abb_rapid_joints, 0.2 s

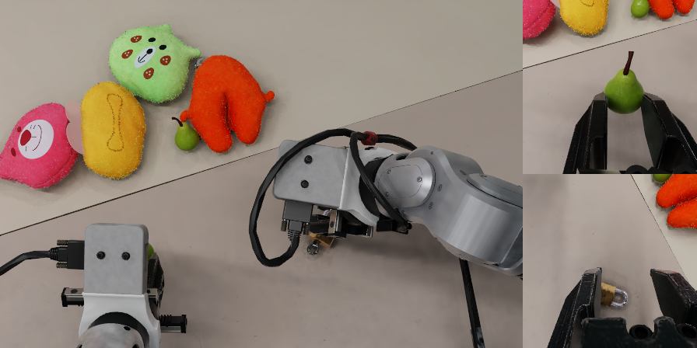R joints -50 -57 37 -21 30 70 31, 335 -108 73, 47 33 -82, 83 -49 27, 37. L joints -53 53 -64 -18 -87 20 43, 343 61 58, 77 -31 -56, -38 -93 -1, 20. Camera 76 47 682, 44 -18 -88, -38 -93 0
T_ROB_R: MoveAbsJ [-50.5,-56.7,37.2,-21.4,29.7,70.1,30.6], vmax, fine, tool0;
T_ROB_R: g_MoveTo 37.2;
T_ROB_L: MoveAbsJ [-53.4,52.8,-64.4,-18.0,-87.4,20.0,43.0], vmax, fine, tool0;
T_ROB_L: g_MoveTo 19.8;

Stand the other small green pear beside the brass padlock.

T_ROB_R: MoveAbsJ [-44.6,-48.8,25.3,-23.1,31.8,77.5,18.9], vmax, fine, tool0;
T_ROB_R: g_MoveTo 37.6;
T_ROB_L: MoveAbsJ [-52.7,53.2,-64.4,-18.5,-87.3,19.5,43.5], vmax, fine, tool0;
T_ROB_L: g_MoveTo 18.0;
